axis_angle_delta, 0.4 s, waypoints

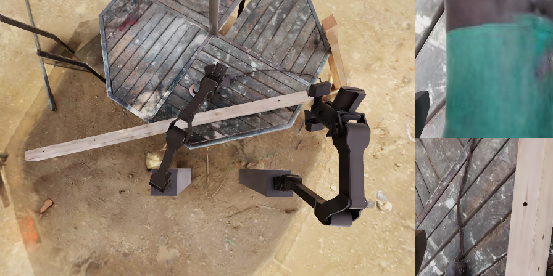R 350 -332 267, 70 -4 -72, -70 -24 -67, 82. L 559 51 52, 59 -2 -81, -80 -20 -57, 83. Camera 81 73 866, 19 1 -98, 1 -100 -1

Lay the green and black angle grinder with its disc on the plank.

right position: 0.0 0.0 0.0; rotation: 0.61 0.79 -0.04 0.1; gripper: 8.4
left position: 0.7 0.1 -1.0; rotation: 0.23 0.14 -0.96 0.4; gripper: 8.4
